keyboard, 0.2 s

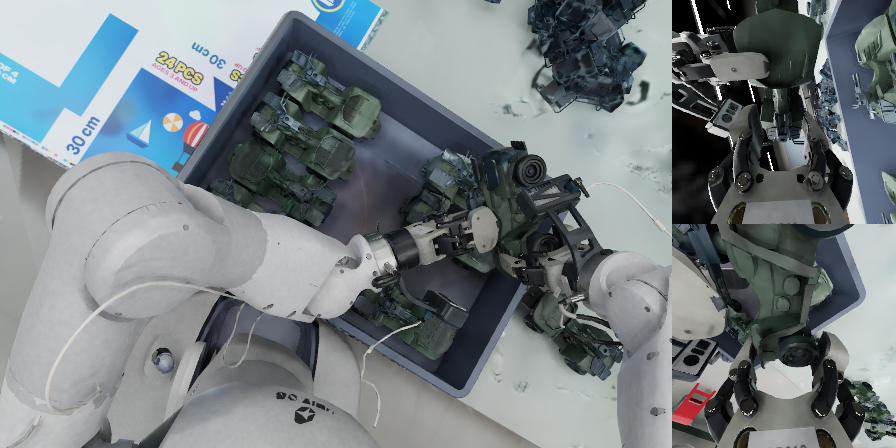R 374 710 9, -11 96 25, 95 2 32, 79. L 304 706 52, 94 3 33, -12 96 25, 56. Camera 956, 14 99 6, 99 -14 0

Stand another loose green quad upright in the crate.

R> x41 L> d15 f1 w6
